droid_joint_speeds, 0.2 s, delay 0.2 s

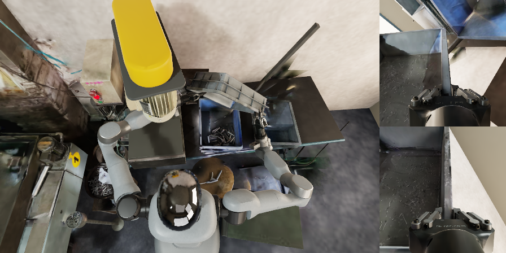R joints -21 19 -50 82 -15 23 84, 540 -421 270, 59 23 77, -59 -52 61, 21. L joints 152 61 -98 -73 49 -5 -16, 705 -120 202, 47 -86 -20, 66 49 -57, 19. Camera -91 -33 1233, 47 1 -88, 0 -100 0

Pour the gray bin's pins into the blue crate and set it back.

[-0.01, 0.00, 0.02, 0.00, 0.00, 0.00, -0.01, 1.00, 0.00, 0.00, 0.00, 0.00, 0.00, 0.00, 0.00, 1.00]
